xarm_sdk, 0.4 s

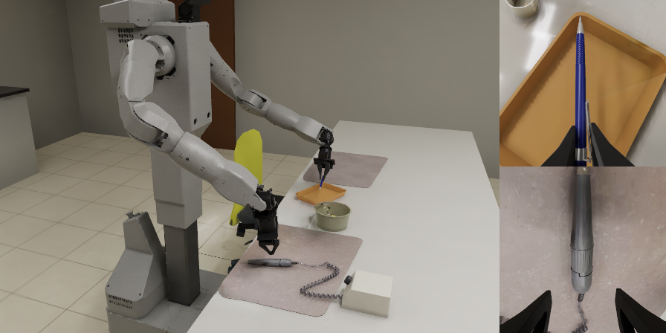R 582 -365 96, 3 32 -95, -31 90 30, 52. L 585 354 83, 8 -61 -79, -99 -13 0, 13. Base. Camera 1035 -1656 884, -36 87 -34, 92 38 0
right.set_servo_cartesian([582.2, -365.1, 96.2, 162.6, 7.3, -163.1])
right.set_gripper_position(492)
left.set_servo_cartesian([585.0, 354.3, 83.0, 179.9, -38.3, -82.4])
left.set_gripper_position(119)
base.move(0.0, 0.0, 0.0)

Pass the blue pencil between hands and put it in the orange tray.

right.set_servo_cartesian([591.5, -357.0, 68.8, 163.1, 7.5, -164.4])
right.set_gripper_position(501)
left.set_servo_cartesian([583.3, 353.2, 39.4, 179.5, -38.6, -82.7])
left.set_gripper_position(68)
